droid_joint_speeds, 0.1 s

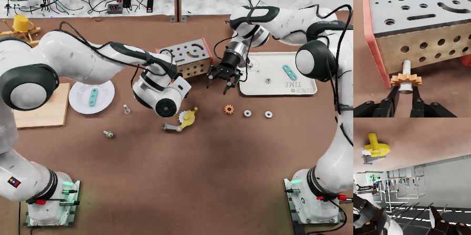R joints 14 47 6 -88 48 71 41, 376 -154 163, -87 46 -16, -48 -87 9, 72. L joints -33 29 -25 -118 92 138 -130, 433 23 90, 69 -7 -72, -4 -100 6, 24. Camera -188 -2 1049, 44 2 -90, -1 -100 -2

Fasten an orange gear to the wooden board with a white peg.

[0.00, 0.00, 0.00, 0.00, 0.00, 0.00, 0.00, 0.19, 0.03, -0.02, 0.01, -0.06, 0.05, 0.02, -0.05, 1.00]
